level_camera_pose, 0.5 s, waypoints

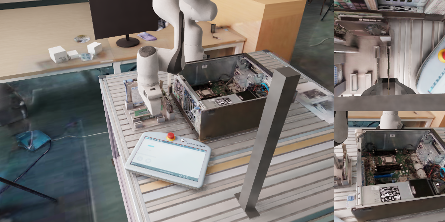R -81 718 959, -2 100 -1, 37 0 -93, 1. Camera 812, 0 60 80, 100 0 0
R480680490498600499537500407001

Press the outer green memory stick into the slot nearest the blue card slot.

R481680490500600501537501407000
